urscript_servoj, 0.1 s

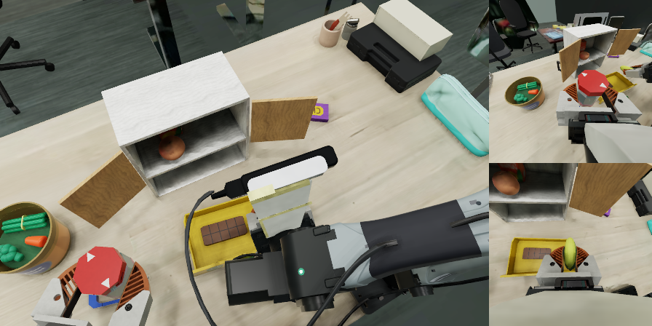R joints 69 84 49 -55 49 75, 212 -86 103, 71 -26 -65, -19 -96 18, 33. L joints 40 33 21 -40 66 48, 219 209 165, 78 -53 -32, -57 -82 0, 63. Camera 66 58 659, 41 -21 -89, -46 -89 0
servoj([1.2048, 1.4704, 0.8608, -0.9539, 0.8603, 1.3166]) # right
rq_move(178) # right
servoj([0.6900, 0.5700, 0.3684, -0.6964, 1.1434, 0.8425]) # left
rq_move(107) # left

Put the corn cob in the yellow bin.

servoj([1.2161, 1.4664, 0.8217, -0.9580, 0.8878, 1.3347]) # right
rq_move(223) # right
rq_move(143) # left
